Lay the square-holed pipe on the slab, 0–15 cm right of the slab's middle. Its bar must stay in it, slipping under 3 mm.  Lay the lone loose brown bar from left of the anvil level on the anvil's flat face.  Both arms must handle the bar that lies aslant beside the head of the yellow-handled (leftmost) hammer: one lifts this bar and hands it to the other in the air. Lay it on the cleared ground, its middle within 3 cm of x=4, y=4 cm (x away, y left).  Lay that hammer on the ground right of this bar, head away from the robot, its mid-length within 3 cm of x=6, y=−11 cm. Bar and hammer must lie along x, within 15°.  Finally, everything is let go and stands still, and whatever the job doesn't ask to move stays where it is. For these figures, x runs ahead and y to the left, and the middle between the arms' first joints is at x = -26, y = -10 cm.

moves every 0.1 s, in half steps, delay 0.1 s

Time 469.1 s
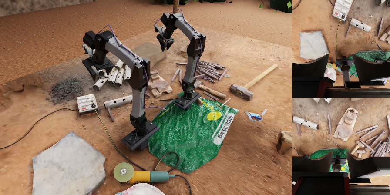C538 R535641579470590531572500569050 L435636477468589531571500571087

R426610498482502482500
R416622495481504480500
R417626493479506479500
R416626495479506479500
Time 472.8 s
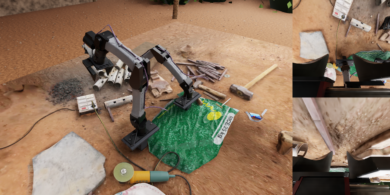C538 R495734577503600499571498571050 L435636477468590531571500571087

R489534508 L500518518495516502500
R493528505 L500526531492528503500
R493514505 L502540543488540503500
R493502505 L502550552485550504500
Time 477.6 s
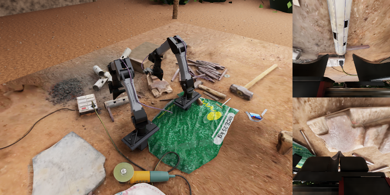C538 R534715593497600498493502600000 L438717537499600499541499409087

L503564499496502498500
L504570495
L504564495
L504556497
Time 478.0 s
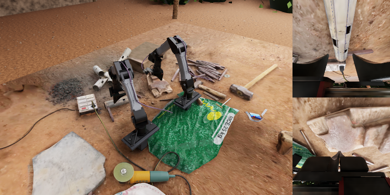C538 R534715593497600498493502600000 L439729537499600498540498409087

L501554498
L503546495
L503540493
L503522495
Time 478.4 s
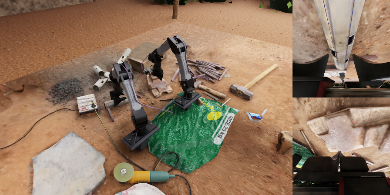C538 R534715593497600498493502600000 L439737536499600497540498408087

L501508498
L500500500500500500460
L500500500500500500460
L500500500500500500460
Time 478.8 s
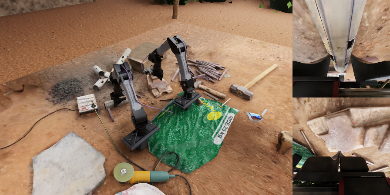C538 R534715593497600498493502600000 L439738536499600497540498408059

L500500500500500500460
L500500500500500500460
L500500500500500500460
hold
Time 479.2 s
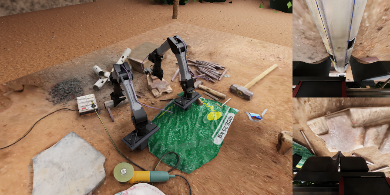C538 R534715593497600498493502600000 L439738536499600497540498408059

hold
L499490502
L497482505
L494462513
L490442520
L486422524
L481402535509498504490
L479370534515492510490
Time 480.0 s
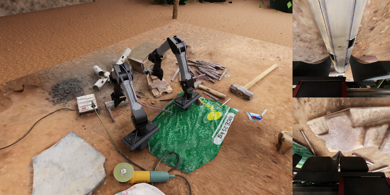C538 R534715593497600498493502600000 L441737533505599490539488409059

L480342533520486514490
L485306522522478515490
L486266520527472517490
L484236524534468521490
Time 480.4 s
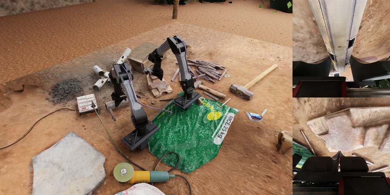C538 R534715593497600498493502600000 L444729528509598483544480412059

L484228524538468523490
L481242502534464521490
L476260480533462520490
L460288445531460519490
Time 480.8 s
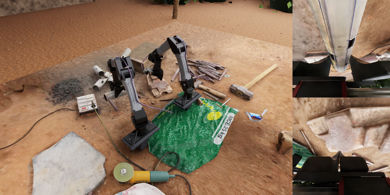C538 R534715593497600498493502600000 L445704526507599487555485418059

L442304417531456519490
L419338383528454520490
L410370355520456518490
L410402346515460516490
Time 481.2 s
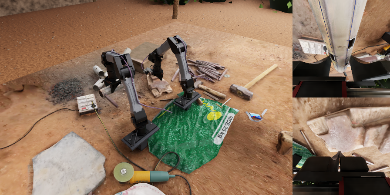C538 R534715593497600498493502600000 L436688510507600495571491430059

L411420353515466516490
L410426359515472519490
L410424359517476519490
L412422360516476521490
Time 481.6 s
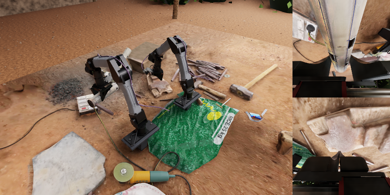C538 R534715593497600498493502600000 L422688486510599496584490446059

L412422360516478521490
R496490498500502500540 L414424361514478522490
R493482497502504501540 L414426361511478523490
R480458495502512501537 L412428360508478524490
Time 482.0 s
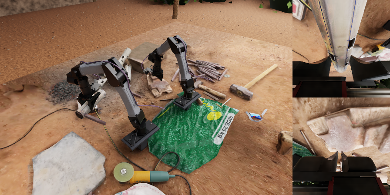C538 R534714593497600498493501600040 L409688462510599501591491460059

R469438492501520503511 L406432364508478524490
R430426489504532506506 L408450363505478522490
R391422487508540511500 L417470358504478520490
R361446475508546511500 L432486359503478517490
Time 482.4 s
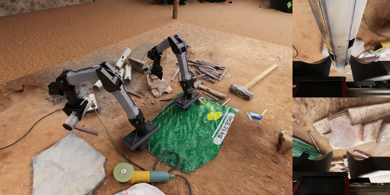C538 R528705591497600499505501600050 L398689439508600505596493474059

R349474467506550512500 L438492361501476521490
R348502460501554507500 L447500366499476521490
R354524452494556504500 L454504369499476521490
R355528450493556501500 L461508373498476519490
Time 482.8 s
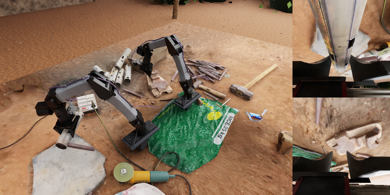C538 R504700587489599505525498597050 L392701417507599508599494488059

R355524455496556503500 L467512375498476517490
R357530460498558504500 L472518407497484516490
R365542462501558503500 L469518436495490520490
R401576470501546498500 L472506466493496519490
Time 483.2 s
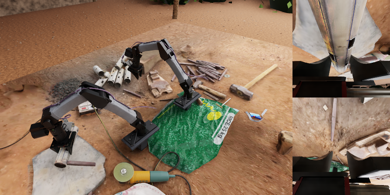C538 R480701580486599506548501588050 L390715401504600509600496499059

R433602477500532496500 L486502487497498512490
R466612488501520494500 L495502491496498509490
R484610497502512492500 L492500489495498511490
R498588495502506492500 L490496489495498511490
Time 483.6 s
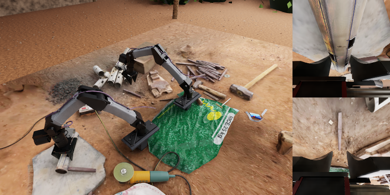C538 R471713579484598508558503581050 L391725402503600509600497499059

R508580488499502488500 L490494489495498511490
R511564486500502487500 L494500490496498509490
R511552487500502487500 L495508491497498507490
R511546487499502488500 L495508491497498505490
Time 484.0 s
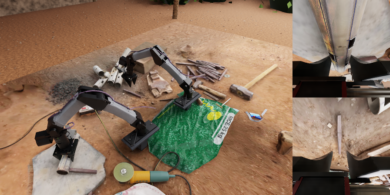C538 R471718579484598509559502581050 L391725402501600509600499499059

R508544488499500488500 L495508491
R508544488499500488500 L495508491498498504529
R508544488499500488500 L495508491496498503529
R508544488501500489500 L495506491498498504525
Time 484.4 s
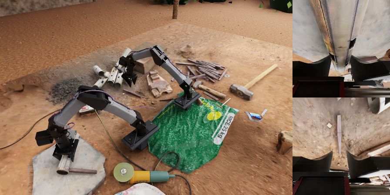C538 R471718579485598509559502580050 L390726401499600508600501499085

R508544488501500489500 L505500494
R508544488499500488500 L504500495
R508540488499500488500 L503498495
R506540487501500489500 L501496494
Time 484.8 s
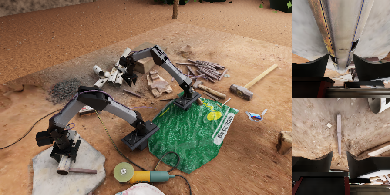C538 R471718579485598509559502580050 L391727401499600508600501499086

R506540487501500489500 L501496494
R508540488501500489500 L501496494
R508540488501500489500 L501496494
R508540488499500488500 L501496494
R506540487501500489500 L500496496
R505540489501500489500 L499496497
R505540489501500489500 L499496497
R505540489501500489500
R505540489501500489500
R506540487501500489500
R506540487501500489500
R505534489500500491500
R503526493499500493500
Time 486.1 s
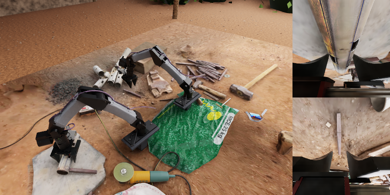C538 R472720578487599508559501581050 L391727401499600508600501499086

R503524493501500494500
R503524495501500494500
R503524495501500494500
R503522495501500494500
R503522495501500494500
R503522495501500494500
R503522495
R503522495
R501520494
R498510495
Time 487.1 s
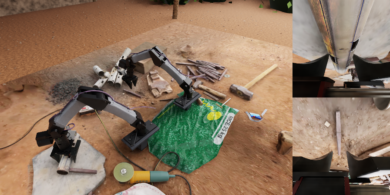C538 R473723577489599508559500581050 L391727401499600508600501499086

R496500498
R496496503
R496496503
R496496503
R495504502 L497488501
R495510502 L498480499
R492532498 L496452500
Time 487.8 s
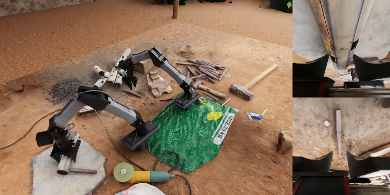C538 R473724577490599508559499581050 L391727401500600508600500499086

R490550497 L494426499
R496560494 L481398498496500509500
R504564491 L471382495496500513500
R508560493 L477374507496500513500
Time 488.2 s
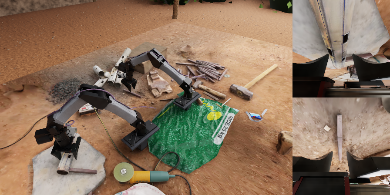C538 R470732577488599510559499581050 L393716402503600509600497499086

R511560492 L483372516495500511500
R510550494 L487378523496500509500
R512540493 L484388524497500512500
R510526494 L484414524497500510500
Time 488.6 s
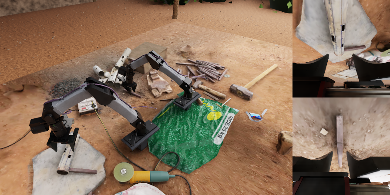C538 R471739577488599509559499580050 L394699403502600508600498499086

R510516494 L486436520497500507500
R507512495499502497460 L486460515497500507500
R507512495499502497460 L487472514497500507500
R507510495499502497467 L488476512497500507500
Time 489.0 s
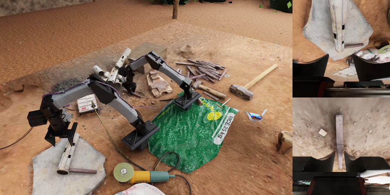C538 R471740577489599510560499580018 L393694404501600508600499499086

R507510495498500499482 L489476510497500507500
R507510495498500499482 L489476510497500505500
R508510493497500496482 L490476511497500505500
R508510493 L489476510497500507500
R507510495 L489476510497502507500
R507500495 L489476510497502507500
R507490495 L489476510497502505500
R507464495 L490476511497502505500
R504436495498496499490 L489476510497502507500
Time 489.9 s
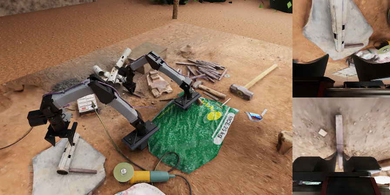C538 R471740577490599509560499580019 L393694404501600508600499500086

R498392499499486502490 L489478510497502507500
R480348508504476511490 L489478510497502507500
R491314524507464519490 L490478511497502505500
R498288541510454529490 L490478511497502505500
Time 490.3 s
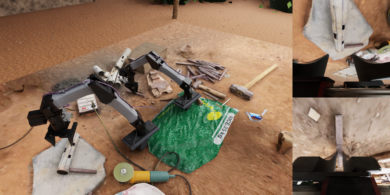C538 R479734573501600503554497584019 L393694404501600508600499500086

R541306553510452529490 L489478510497502505500
R593348556507452523490 L489478510497502507500
R634400558503454512490 L489478510497502507500
R643430558502454510490 L489478510497502505500
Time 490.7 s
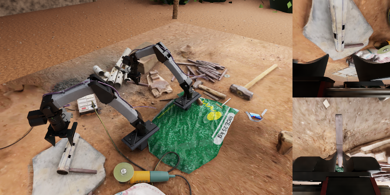C538 R490712580492600504535499594019 L393694404501600508600499500086

R639434551502450510490 L490478511497502505500
R628424548504448515490 L489478510497502507500
R622420552507448519490 L489478510497502507500
R622424552508448520490 L490478511497502505500
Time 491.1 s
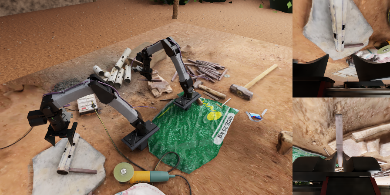C538 R516708586494600498517503598019 L393694404501600508600499500086

R607458545507452517490 L490478511
R592492535506454514490 L489478510497502505500
R552526521505464513490 L489478510497502507500
R525542512505476513490 L489478510497502507500
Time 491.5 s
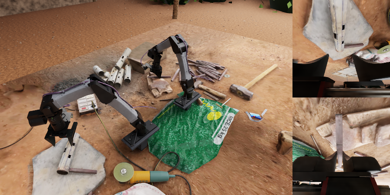C538 R533710592491600496499504600019 L393694404501600508600499500086

R504530506505484513490 L489478510497502505500
R499522502500490509490 L490478511497502505500
R503510499499494506490 L489478510497502507500
R502502501499498506490 L489478510497502505500
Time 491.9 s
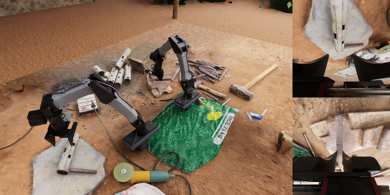C538 R533715593488599498493502600019 L393694404501600508600499500086

R502494501499498506490 L490478511497502505500
R501492503499498506490 L489478510497502507500
R501492503499498506490 L489478510497502507500
R501492503501500507490 L490478511497502505500
R501492503501500507490 L490478511
R501490503499500506490 L489478510497502505500
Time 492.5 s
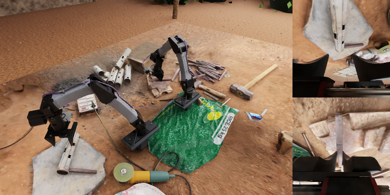C538 R533716593488599497493502600019 L393694404501600508600499500086

R502490501499500506490 L489478510497502505500
R501490503501500507490 L489478510497502507500
R501490503499500506490 L489478510497502507500
R501490503499500506490 L489478510497502505500
R501490503499500506490 L490478511497502505500
R501490503501500507490 L489478510497502507500
R501490503499500506490 L489478510497502505500
R501490503499500506490 L490478511497502505500
R501490503499500506490 L489478510497502505500
R501490503499500506490 L489478510497502505500
R501490503499500506490 L489478510497502507500
R501490503501500507490 L489478510497502507500
R501490503501500507490 L489478510497502505500
R501490503 L490478511497502505500
